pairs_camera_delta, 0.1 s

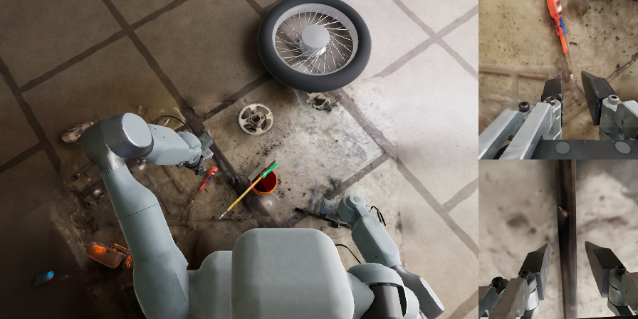R 401 266 1467, 1 31 95, 33 -90 29, 36. L -163 54 1328, 2 31 95, 70 68 -23, 19. Camera 1498, -1 -31 -95

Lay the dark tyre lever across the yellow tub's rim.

R: position x=+0 y=-1 z=+0 rotation rx=+0.4 ry=+0.0 rz=+0.0 grip=-36 | L: position x=+0 y=+0 z=+0 rotation rx=+0.0 ry=+0.0 rz=+0.0 grip=+1
